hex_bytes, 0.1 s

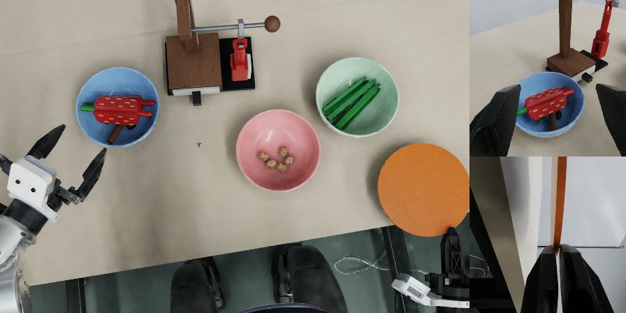R 339 779 26, 5 -1 100, 0 -100 -1, 4. L -207 655 142, 47 23 85, 87 6 -49, 60. Camera 816, 0 98 19, 100 0 0

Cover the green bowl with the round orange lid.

89F87A90B7BE852818FFF800800800800800800449
